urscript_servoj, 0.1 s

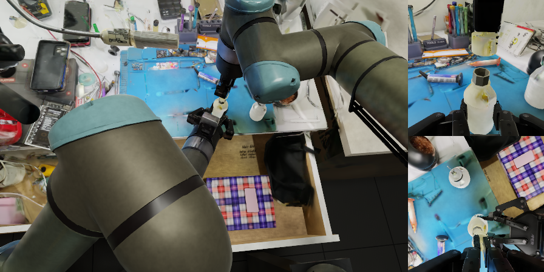R joints 99 -77 102 -116 -90 -52, 524 -82 150, 0 0 -100, -88 48 0, 7. L joints 30 -44 130 -234 -63 165, 516 -76 37, 77 -43 -47, -48 -88 0, 35. Camera 193 42 776, 32 -9 -94, -9 -99 6
servoj([1.7286, -1.3408, 1.7852, -2.0300, -1.5779, -0.9005]) # right
rq_move(235) # right
servoj([0.5305, -0.7657, 2.2688, -4.0924, -1.0988, 2.8765]) # left
rq_move(154) # left

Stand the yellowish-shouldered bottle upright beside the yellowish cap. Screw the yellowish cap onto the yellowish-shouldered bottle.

servoj([1.7255, -1.3348, 1.8063, -2.0663, -1.5729, -0.9036]) # right
rq_move(255) # right
rq_move(255) # left
